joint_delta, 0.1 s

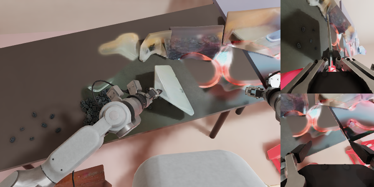R joints 12 7 -64 106 110 -20 36, 546 -444 131, 63 -13 -77, -20 -98 1, 100. L joints 25 -57 23 -109 -123 3 -48, 550 -47 156, 58 -57 -58, 17 -62 77, 5. Camera -8 69 1098, 51 -4 -86, -7 -100 0

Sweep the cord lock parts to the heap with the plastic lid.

L445490480539460574441495
